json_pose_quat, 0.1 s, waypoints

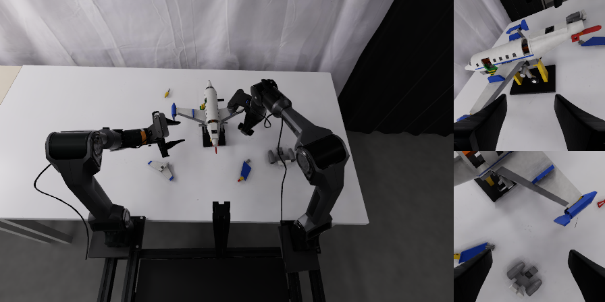R 368 -129 159, 24 4 -97, 83 -52 18, 97. L 333 139 126, 46 -78 -44, -86 -27 -43, 60. Camera -191 -29 918, 49 -1 -87, 2 -100 2
{"right": {"position": [0.368, -0.129, 0.159], "rotation": [0.042, 0.865, 0.488, 0.113], "gripper": 0.097}, "left": {"position": [0.333, 0.139, 0.126], "rotation": [0.143, 0.611, -0.587, 0.512], "gripper": 0.060}}

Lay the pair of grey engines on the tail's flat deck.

{"right": {"position": [0.347, -0.169, 0.124], "rotation": [0.059, 0.813, 0.578, 0.048], "gripper": 0.099}, "left": {"position": [0.334, 0.140, 0.125], "rotation": [0.142, 0.610, -0.588, 0.512]}}
